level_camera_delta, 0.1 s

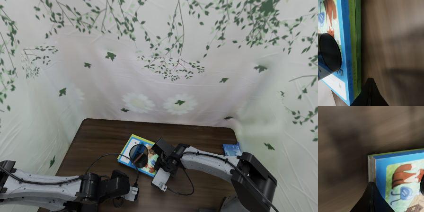R 33 772 286, -25 96 10, -88 -27 38, 0. L -131 772 248, 34 77 55, -26 63 -73, 0. Camera 826, 2 73 68, 100 -3 0

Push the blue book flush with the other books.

R500500500500500500500 L494498510505497503500
